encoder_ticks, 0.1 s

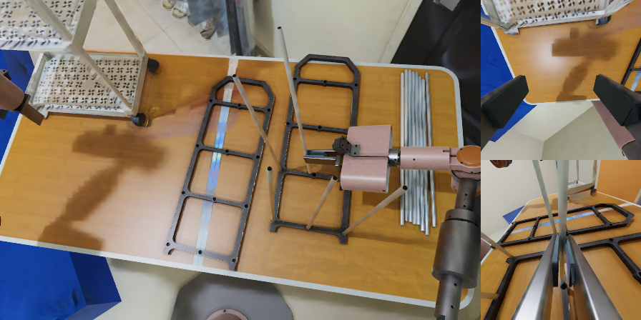R joints 129 -81 -81 -38 67 98 -94, 511 -185 94, -1 93 -36, 98 -7 -19, 7. L joints -120 -86 103 -112 -16 139 -21, 450 407 233, 0 0 -100, -1 -100 0, 78. Camera 241 -158 797, 31 17 -93, 20 -97 -10
3512,1124,1130,1611,2811,3159,974,7,686,1069,3220,772,1871,3633,1811,78

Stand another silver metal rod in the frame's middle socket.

3505,1129,1132,1603,2814,3158,972,0,686,1069,3220,772,1871,3633,1811,78
